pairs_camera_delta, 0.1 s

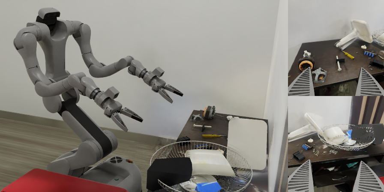R -50 140 1566, 76 58 -31, -54 28 -79, 119. L 195 11 1918, 76 58 -31, -55 30 -78, 119. Base. Camera 820, 0 -94 -34

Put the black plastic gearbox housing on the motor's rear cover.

R: position x=+0 y=+0 z=+0 rotation rx=+0.0 ry=+0.0 rz=-0.1 | L: position x=+0 y=+0 z=+0 rotation rx=+0.0 ry=+0.0 rz=+0.0 | base forward=+10 left=-1 turn_left=-0.8
